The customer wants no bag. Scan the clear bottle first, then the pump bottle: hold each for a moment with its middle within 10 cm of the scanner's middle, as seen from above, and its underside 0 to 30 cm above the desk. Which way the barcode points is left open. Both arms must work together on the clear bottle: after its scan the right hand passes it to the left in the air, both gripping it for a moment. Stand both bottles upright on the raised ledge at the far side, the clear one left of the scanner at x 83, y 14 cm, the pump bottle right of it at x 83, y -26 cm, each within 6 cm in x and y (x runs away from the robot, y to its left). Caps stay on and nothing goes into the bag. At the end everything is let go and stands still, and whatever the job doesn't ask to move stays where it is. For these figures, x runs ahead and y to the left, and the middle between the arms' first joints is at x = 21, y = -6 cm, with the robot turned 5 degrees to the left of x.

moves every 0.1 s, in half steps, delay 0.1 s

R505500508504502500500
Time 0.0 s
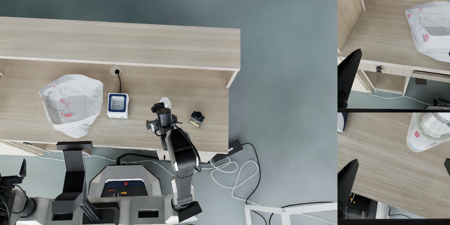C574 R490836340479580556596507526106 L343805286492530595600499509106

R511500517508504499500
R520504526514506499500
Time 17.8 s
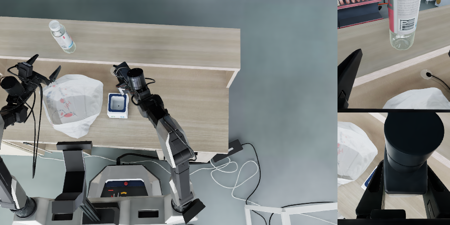C574 R457782373454555569583501555036 L378784386545513588589500454105

R596466597504534502490
R600488602502534500490
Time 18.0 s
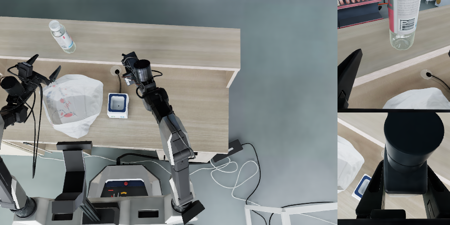C574 R466776382461554575589501545036 L378784386545513588589500454105

R598500603502534498490
R594508599502534498490
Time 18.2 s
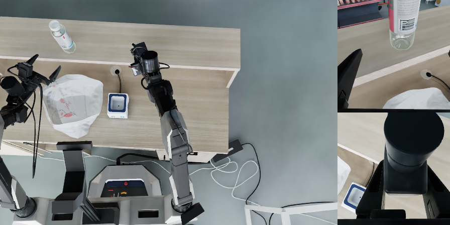C574 R475776391470554579594501535036 L378784386545513588589500454105

R590510593502532500490
R559534564502520500490
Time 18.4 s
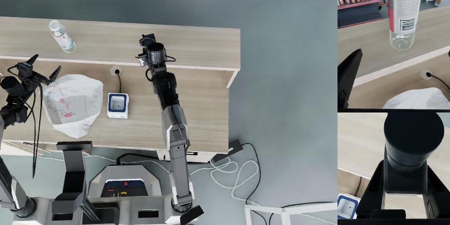C574 R484776400479554581597500525036 L378784386545513588589500454105

R535558537502510498490
R515560511
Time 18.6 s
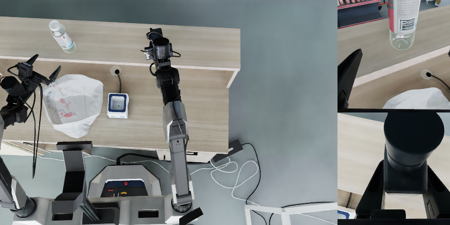C574 R489780406484553583598500519036 L378784386545513588589500454105

R508538501
R510510501
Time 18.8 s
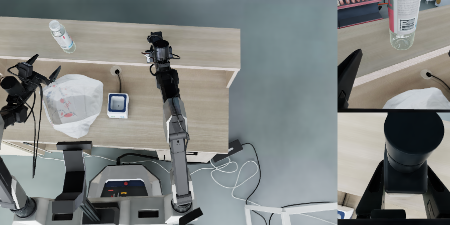C574 R489788406485555582598500518036 L378784386545513588589500454105

R510508499
R510504501502502500540
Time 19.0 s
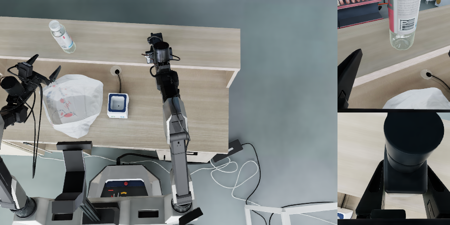C574 R489789406485554583598500518036 L378784386545513588589500454105

R508498501500502500540
R508498501500502500540
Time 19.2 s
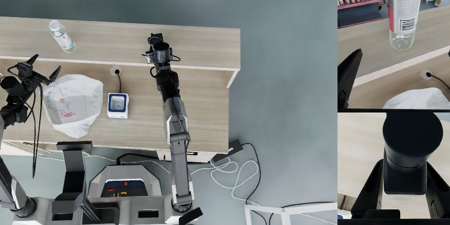C574 R489789406485553583598500518052 L378784386545513588589500454105

R508500501500502500540
R508502501500502500529
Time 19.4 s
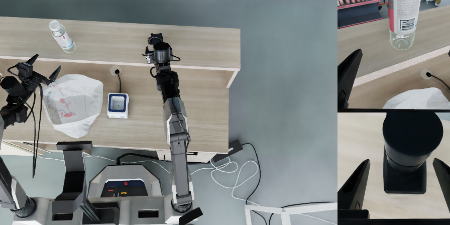C574 R489789406485553583598500518084 L378784386545513588589500454105

R508500501500502500515
R508500501
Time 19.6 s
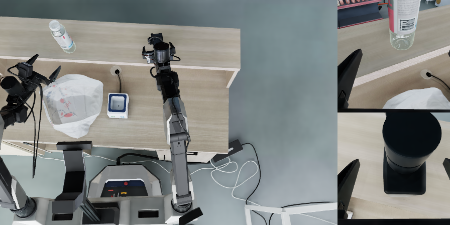C574 R489788406485553584598500518104 L378784386545513588589500454105

R508500501
R508500501
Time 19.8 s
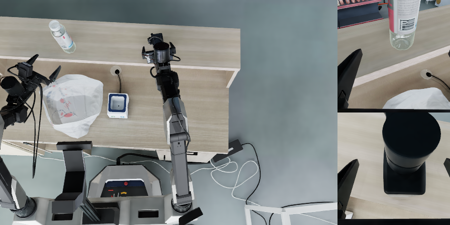C574 R489788406485553584598500518105 L378784386545513588589500454105

R508502501
R508502499
R508502499
R508500501
R508502501
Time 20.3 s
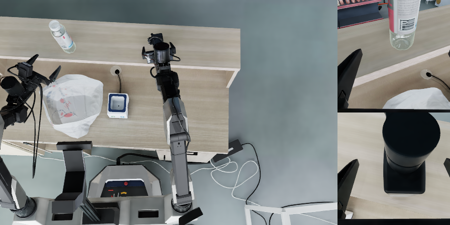C574 R489788406485553584598500518105 L378784386545513588589500454105

R508502501
R508502501
R508502501
R506502502
R508502501
R506502502
R506502502
R506504502
R506504502
R508504501
R508502501
R508502501
R508504501
R511498483
R513492467
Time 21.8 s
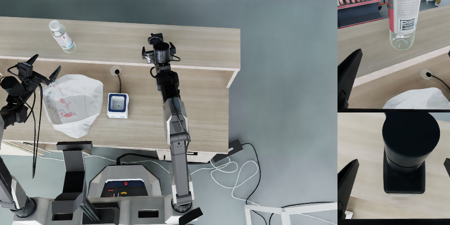C574 R489788406485553584598500518105 L378784386545513588589500454105

R518480442
R520468428
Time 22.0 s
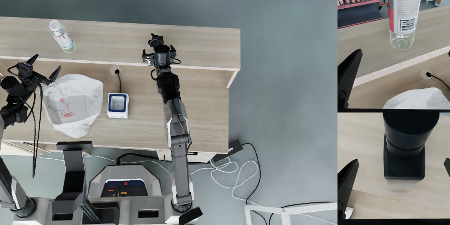C574 R490788402485554583598500518105 L378784386545513588589500454105

R521464416
R519460412
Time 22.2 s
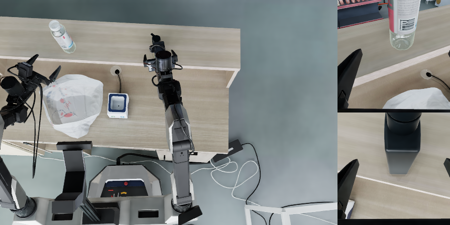C574 R491787395485554583598500518105 L378784386545513588589500454105

R518464418
R518466428
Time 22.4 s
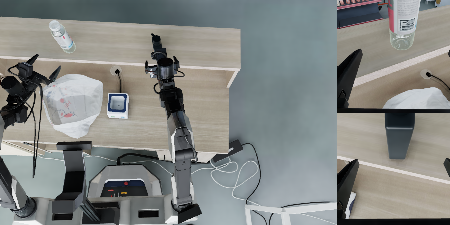C574 R493784387485554583598500518105 L378784386545513588589500454105

R512474447
R509482463
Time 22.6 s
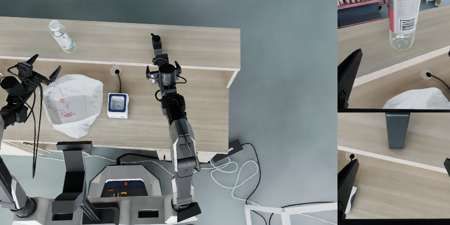C574 R494781380485553583598500517105 L378784386545513588589500454105

R507490481
R504498494
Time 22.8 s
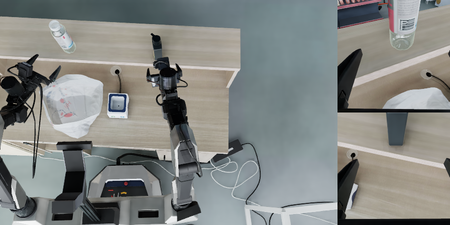C574 R495779377485552584598500517105 L378784386545513588589500454105

hold
hold
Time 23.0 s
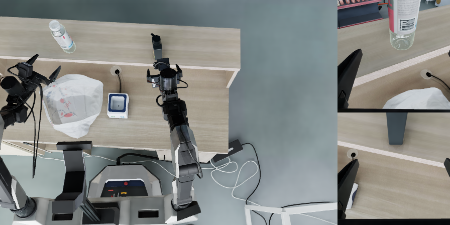C574 R495779377485552584598500517105 L378784386545513588589500454105

hold
hold
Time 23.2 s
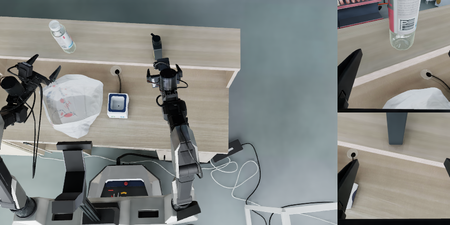C574 R495779377485552584598500517105 L378784386545513588589500454105

hold
hold
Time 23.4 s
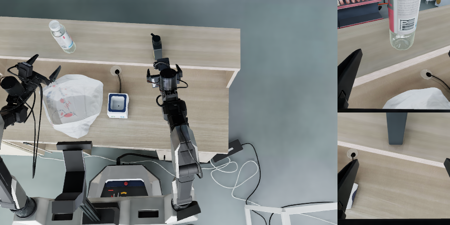C574 R495779377485552584598500517105 L378784386545513588589500454105

hold
hold
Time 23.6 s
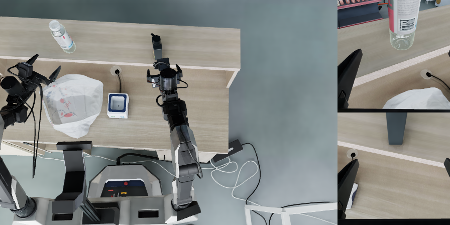C574 R495779377485552584599500517105 L378784386545513588589500454105

hold
hold
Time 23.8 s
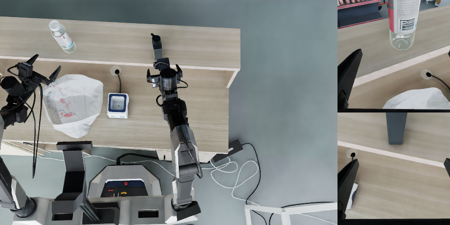C574 R495779377485552584599500517105 L378784386545513588589500454105

hold
hold
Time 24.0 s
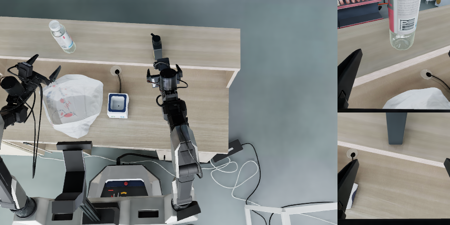C574 R495779377485552584599500517105 L378784386545513588589500454105

done
